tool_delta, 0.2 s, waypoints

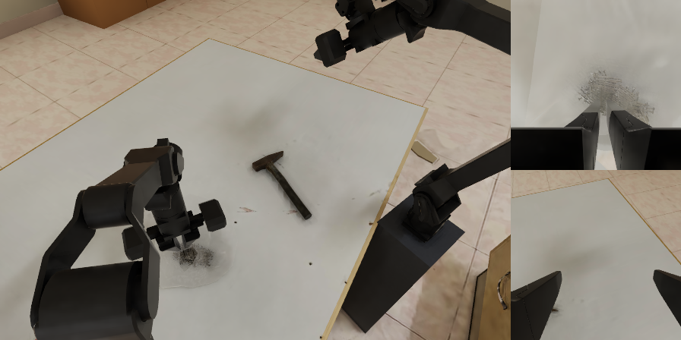R 174 343 667, -44 64 63, 81 -2 59, 86. L -151 588 307, 1 100 -3, 92 1 40, 6. Camera 625, 0 75 66, 100 0 0

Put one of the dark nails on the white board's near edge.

L503498504500500499501
